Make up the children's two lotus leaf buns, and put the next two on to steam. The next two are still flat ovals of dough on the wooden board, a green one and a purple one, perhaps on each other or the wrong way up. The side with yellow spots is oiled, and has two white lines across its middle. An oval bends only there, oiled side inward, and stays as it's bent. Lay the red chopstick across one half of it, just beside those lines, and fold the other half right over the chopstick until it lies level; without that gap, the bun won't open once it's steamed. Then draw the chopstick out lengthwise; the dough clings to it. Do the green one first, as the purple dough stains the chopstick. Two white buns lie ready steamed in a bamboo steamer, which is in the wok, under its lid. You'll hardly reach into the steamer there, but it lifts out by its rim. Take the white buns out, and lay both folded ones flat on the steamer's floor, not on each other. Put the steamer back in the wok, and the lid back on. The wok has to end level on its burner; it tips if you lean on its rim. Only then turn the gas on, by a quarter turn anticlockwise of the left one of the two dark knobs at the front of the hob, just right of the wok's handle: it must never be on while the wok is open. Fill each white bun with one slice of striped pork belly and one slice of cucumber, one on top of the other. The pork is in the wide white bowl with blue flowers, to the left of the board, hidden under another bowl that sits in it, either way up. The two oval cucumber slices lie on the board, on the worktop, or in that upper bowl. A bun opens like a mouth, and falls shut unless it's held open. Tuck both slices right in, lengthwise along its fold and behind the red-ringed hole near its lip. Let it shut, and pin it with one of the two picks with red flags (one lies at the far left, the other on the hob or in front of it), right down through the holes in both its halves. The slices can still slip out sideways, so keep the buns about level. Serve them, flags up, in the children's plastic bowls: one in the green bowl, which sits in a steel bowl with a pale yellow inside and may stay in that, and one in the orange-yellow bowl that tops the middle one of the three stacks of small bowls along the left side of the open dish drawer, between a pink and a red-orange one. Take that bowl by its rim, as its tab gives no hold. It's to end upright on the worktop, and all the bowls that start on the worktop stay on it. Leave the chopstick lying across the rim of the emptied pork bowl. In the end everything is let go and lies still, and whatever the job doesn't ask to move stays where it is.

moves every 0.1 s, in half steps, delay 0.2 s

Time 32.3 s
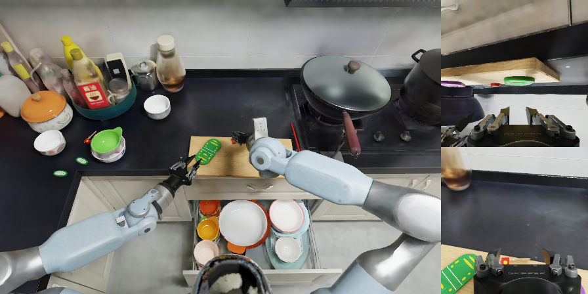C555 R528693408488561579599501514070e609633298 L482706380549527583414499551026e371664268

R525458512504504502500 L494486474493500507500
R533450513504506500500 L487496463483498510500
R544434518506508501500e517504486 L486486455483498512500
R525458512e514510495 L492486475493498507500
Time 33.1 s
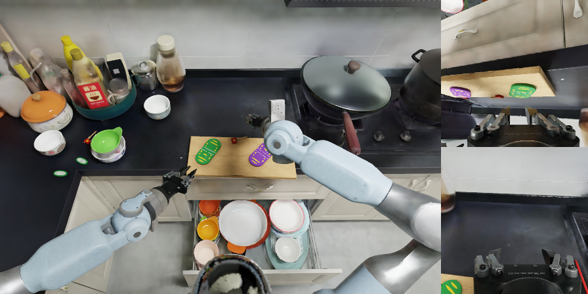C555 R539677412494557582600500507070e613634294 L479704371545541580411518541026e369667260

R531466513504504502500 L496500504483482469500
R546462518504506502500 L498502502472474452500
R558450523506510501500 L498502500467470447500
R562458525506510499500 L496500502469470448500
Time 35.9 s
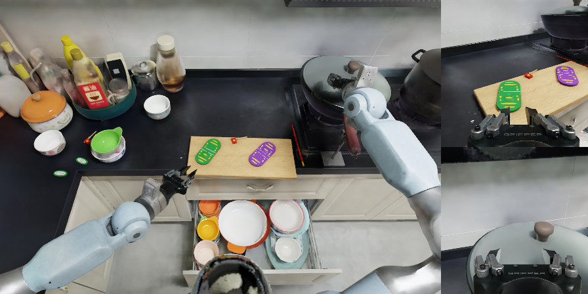C555 R614660441519540590597504478070e621637286 L478704372546543577586501449026e368673261

R578500525504510500500 L496580482492496501500
R550500516502506500500 L499552486494498501500
R518500504 L499552488494498501500
L497564488496496500500
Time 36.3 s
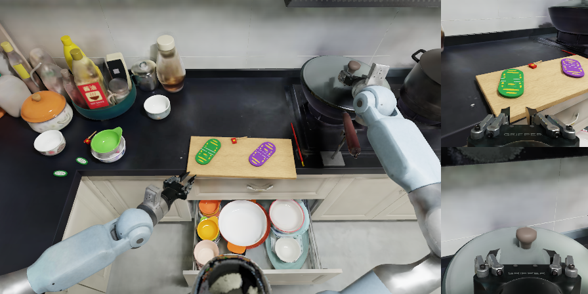C555 R624660445522538590596505474070e620637288 L477715370544546577587500450026e368674261

L496582480492496503500
L501554484494498501500
L499552488494498501500
Re492486499 L497566488494498503500
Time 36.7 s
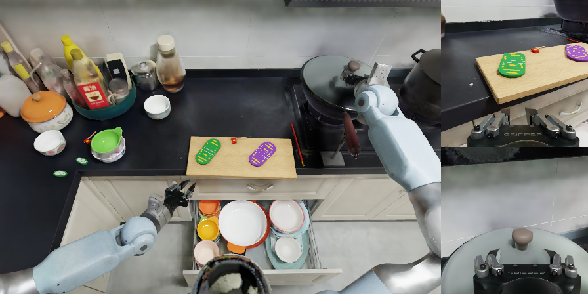C555 R624660445522538590596505474070e620637288 L476726368542547577588499453026e368675263

Re490486497 L496582482492496503500
L499554486494498501500
L499554484494498501500
L497564486496496500500
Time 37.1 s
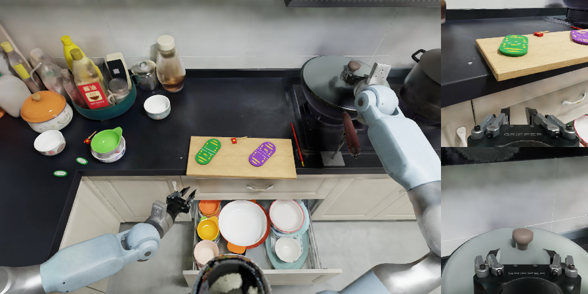C555 R624660445522538590596505474070e619635288 L475737366540550577589498455026e369675267

L496584480492496503500
L497556486492498503500
L495554488494498501500
L495564488496498500500
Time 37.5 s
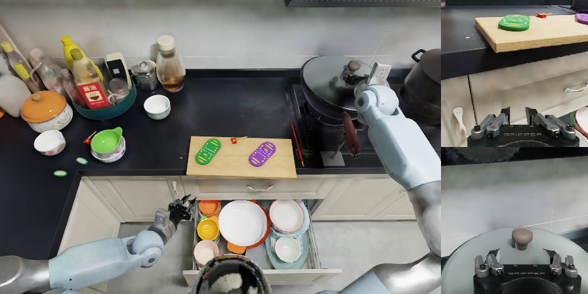C555 R624660445522538590596505474070e619635288 L475748363538552576590498457026e370675272

Re492488499 L492584483492496503500
Re490488499 L495556488494498503500
L497554486494498503500
L495564488496496500500
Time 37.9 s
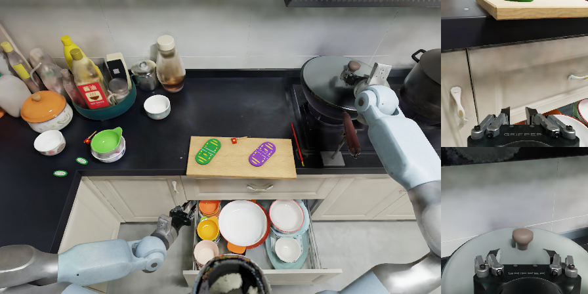C555 R624660445522538590596505474070e618634287 L474760361536554576591497459026e372676279

L494582482492496501500
L493556487494498503500
L495552488496498502500
L495564488496496500500
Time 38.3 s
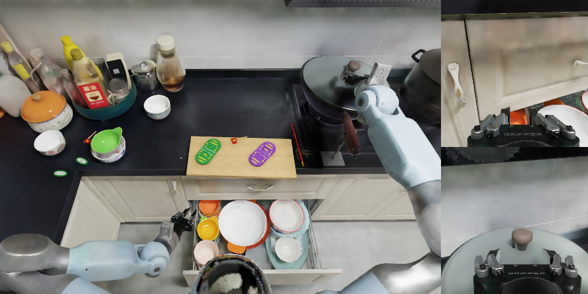C555 R625660445522538590596505474070e618634287 L473771359534557575592496461026e375679287

L494582482492496503500
L495554486494498503500e519516534
Re492490499 L497550488496498502500
Re490488499 L495562488496496502500
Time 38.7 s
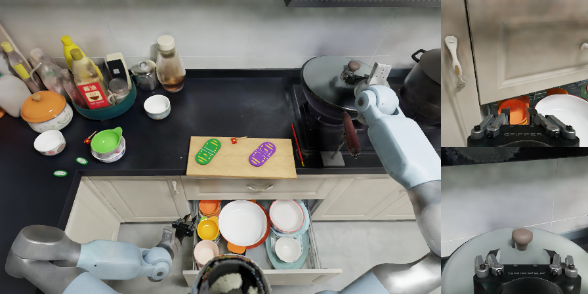C555 R625660445522538590596505474070e617633287 L473783357532559574593495464026e379683294

L494580482494496503500
L497550490
L495550490496498500500
L495562490496498500500
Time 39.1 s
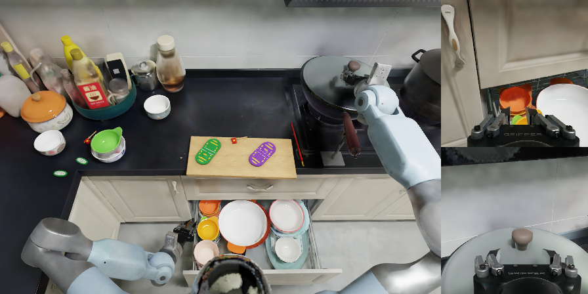C555 R625660445522538590596505474070e616632287 L472794355529561574594496466026e383689301

L495574484494498503500
L497548490
L497538492498498500500
L497538494498496500500
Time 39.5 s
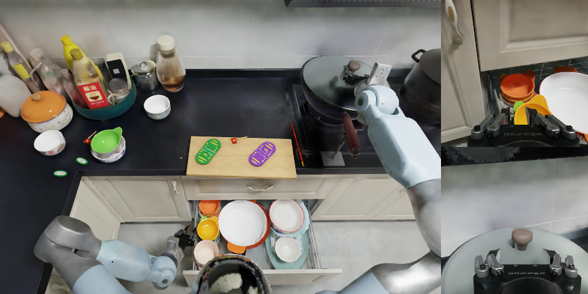C555 R625660445522538590596505474070e616632287 L471805353528563572595495468026e386695304

L497538492
L499530494
L498526496498500500500
Re492490499 L500520496
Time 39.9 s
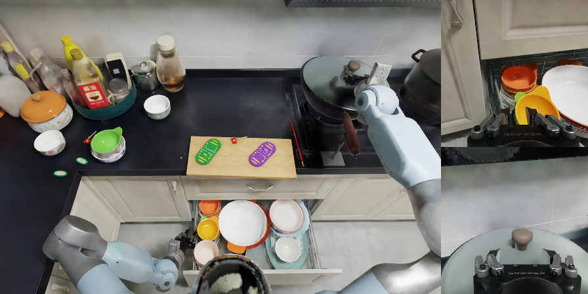C555 R625660445522538590596505474070e616632287 L470812351527564572595495470026e388699306

Re492490499 L500516498498498500500
L502514496
L500512498
L500512496
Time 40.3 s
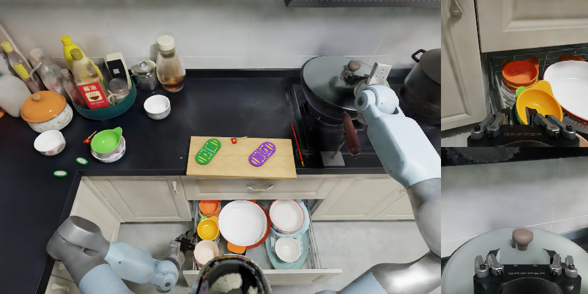C555 R624660445522538590596505474070e615631287 L470815351526564572595494471026e389702306

L500512498
L502510498
L500506500
hold
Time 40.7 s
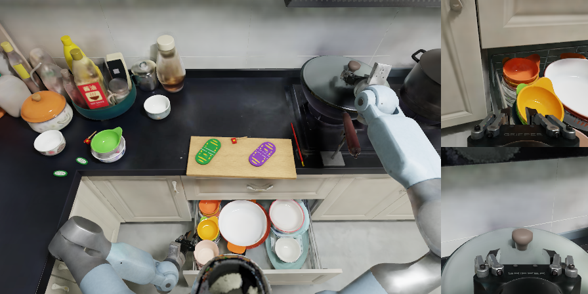C555 R624660445522538590596505474070e615631287 L470817351526565572596494471026e390703307

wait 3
R510514527 L512520519
R521526552 L520540540498500500500
R520526548 L516536541
R517518539 L509528533
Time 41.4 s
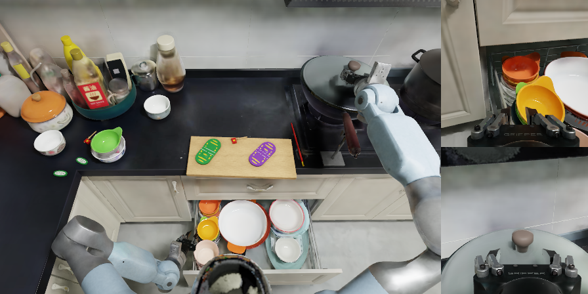C555 R626663450522538590597505474070e614632291 L472821354526565571595494471026e393705309

R511514539 L508530527e528512522
R509518537 L508526527e530510523
R509516531 L506522526
R506508520 L500514518
